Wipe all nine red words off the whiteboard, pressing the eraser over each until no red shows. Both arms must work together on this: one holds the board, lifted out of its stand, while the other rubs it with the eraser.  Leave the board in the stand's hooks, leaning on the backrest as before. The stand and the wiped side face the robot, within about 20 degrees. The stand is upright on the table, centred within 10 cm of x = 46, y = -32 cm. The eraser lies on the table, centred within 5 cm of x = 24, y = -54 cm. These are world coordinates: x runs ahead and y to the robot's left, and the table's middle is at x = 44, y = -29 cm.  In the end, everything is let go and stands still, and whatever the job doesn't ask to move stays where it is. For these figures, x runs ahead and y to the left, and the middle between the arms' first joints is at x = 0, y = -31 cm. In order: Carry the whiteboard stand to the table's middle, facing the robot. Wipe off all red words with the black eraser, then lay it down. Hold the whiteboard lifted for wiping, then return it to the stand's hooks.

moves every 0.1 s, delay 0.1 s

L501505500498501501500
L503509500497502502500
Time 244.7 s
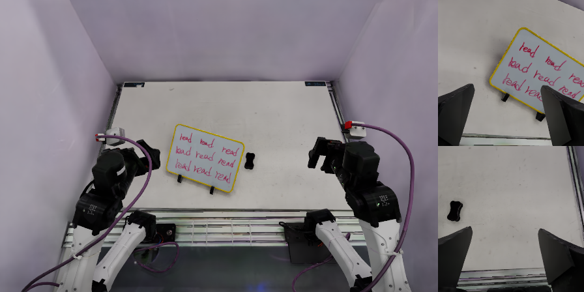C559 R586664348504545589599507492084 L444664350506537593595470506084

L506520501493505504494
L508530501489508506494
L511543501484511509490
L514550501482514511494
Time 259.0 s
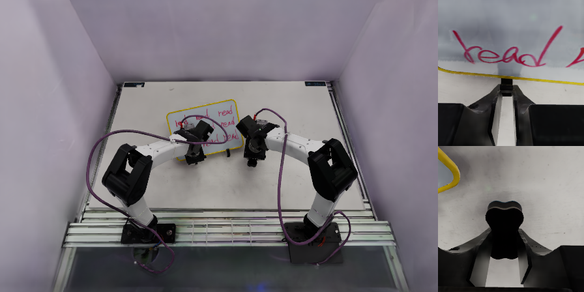C559 R539721375504591541599502486030 L479727376489591540596499529013

R548465487516480499500 L551508516497504503490
R545464489517478500500 L552507517498504503490
R542463490518477501500 L552507518498503504490
R541464490518476501500 L547509515498503504490
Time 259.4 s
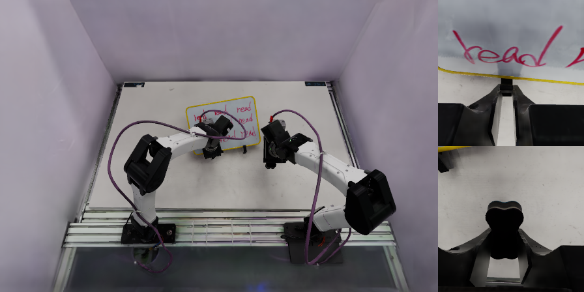C559 R557709367495584554600503503030 L500727383494591541598497522013

R539466489518475500500 L542509513498503505490
R533471490515476500500 L531510510498502505490
R527476490513477499500 L523510507498501506490
R518485491508479498500 L512510504498500506490
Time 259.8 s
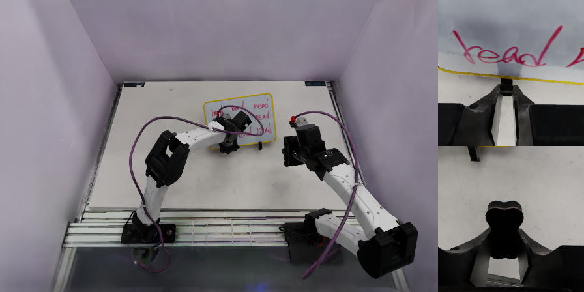C559 R570698365486573566599503517030 L513728387496591541598496518013

R510493491505482498500 L505511501498500506490
R502499494503485499500 L498511499498500506490
R497501496502489500500 L496510499499500506490
R496502499501492500500 L496509500499499505490
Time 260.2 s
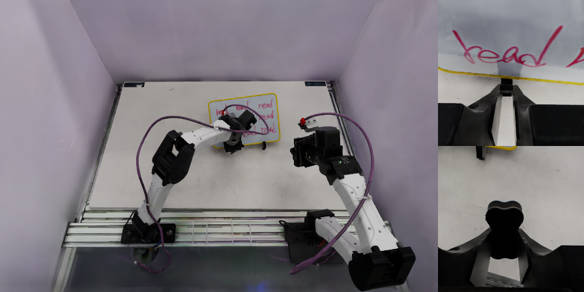C559 R575694362480570568596501528030 L516728388495592540598498518013

R496502500501495500500 L497508500500499504490
R497501501501496500500 L497509501500499504490
R497501502501497501500 L497509501500500504490
R498500502501497501500 L497508501500500504490
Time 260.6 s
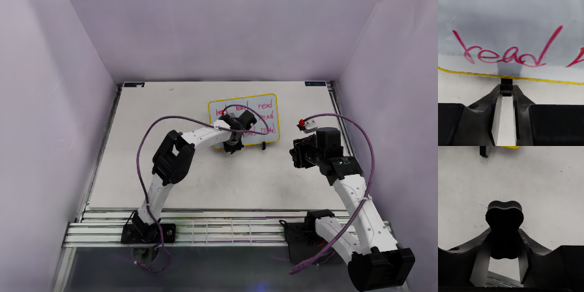C559 R574695362477570567595501531030 L516728388494592539598499518013

R498500502 L498506500500500503490
R499499503 L499502500
R500499503
R500499503
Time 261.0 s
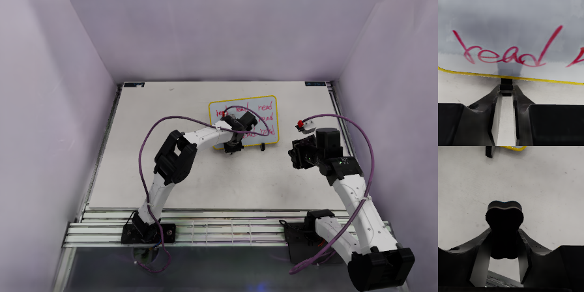C559 R573695361475571566594501534030 L515730388492592539598501518013

R501498503
R500499502
hold
hold
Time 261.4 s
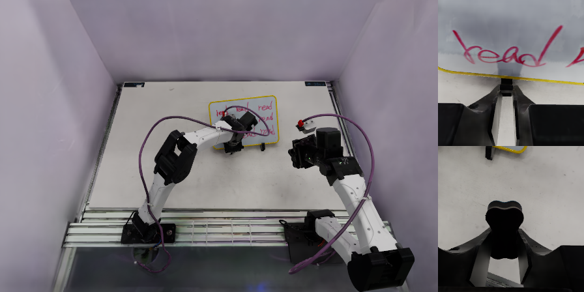C559 R574695362475570567594501534030 L515730388492592539598501518013

hold
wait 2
L499500500500500501514
L499500500500500501507
L499500500500500500506
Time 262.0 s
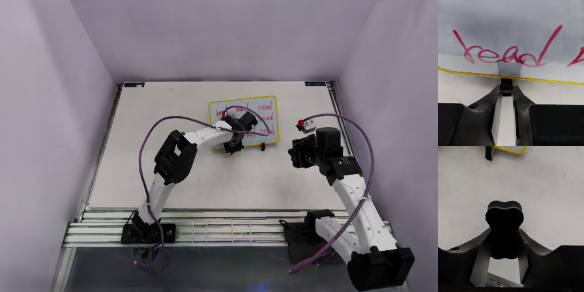C559 R573695362475570567594501534030 L516730389492591540598501518018

L498504496
L498506494497501500500
L498506494497501500500
L497506494497501501500
L498505494497501501519
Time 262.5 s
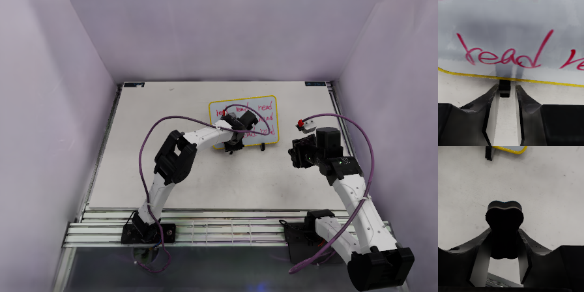C559 R573695362475570567594501534030 L516729390491590542598501518020

L499503495497500500519
L500497493497500500521
L500493491498500500508
L500483489498500500505
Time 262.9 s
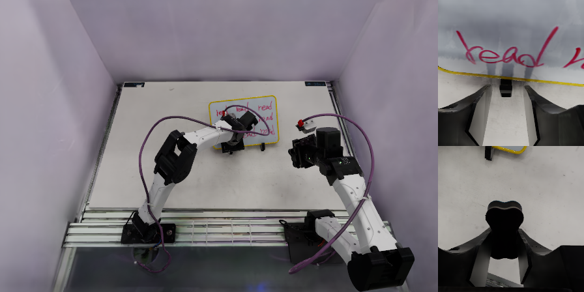C559 R574695362475570567594501534030 L515730389491591540598502518045

L501474487
L497466489499502495500
L495457494501503490500
L486454503503506484500
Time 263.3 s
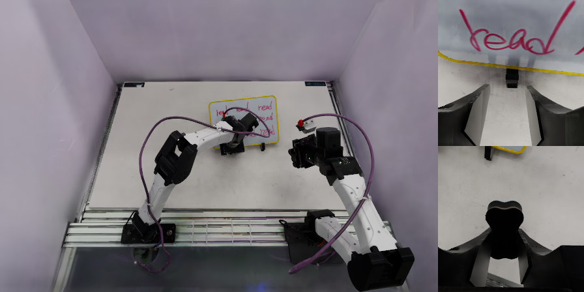C559 R574695362475570567594501534030 L514729385490592537598504517045

L479457511504509480500
L472465520507512477500
L471471524509514475500
L477474522513518474500
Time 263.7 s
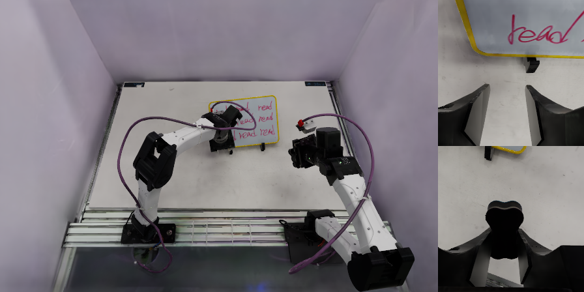C559 R574695362475570567594501534030 L503720386508593537598486513045

L484472522516520474500
L493471524518521473500
L497472525519522473500
L501475526519522472500
